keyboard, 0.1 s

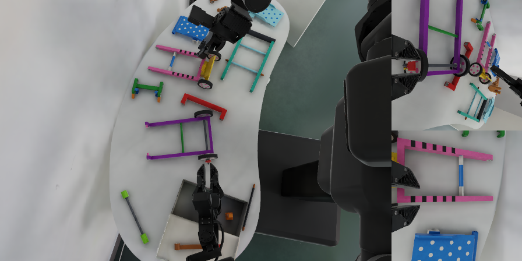R 21 897 541, -40 91 12, 28 0 96, 28. L 40 875 84, 2 49 87, 98 -19 8, 21. Camera 963, 0 97 24, 100 0 0

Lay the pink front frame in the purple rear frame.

R> a2 f5 L> x1
